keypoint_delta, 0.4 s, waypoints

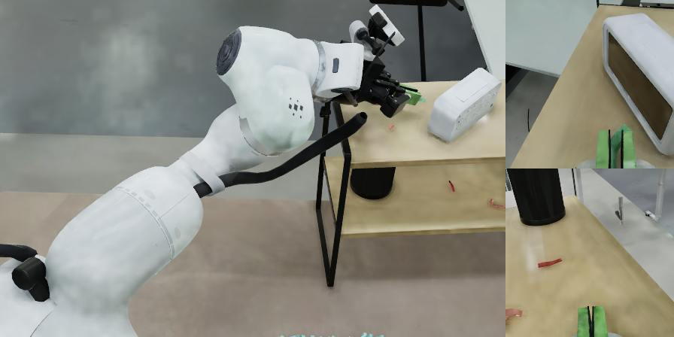R 501 885 871, -95 22 24, 25 0 97, 4. L 258 684 844, 85 45 28, 32 0 -95, 10. Camera 1075, 0 71 70, 100 0 0

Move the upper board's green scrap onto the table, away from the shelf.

R567484474503504507501504498 L449489494495502513501502494
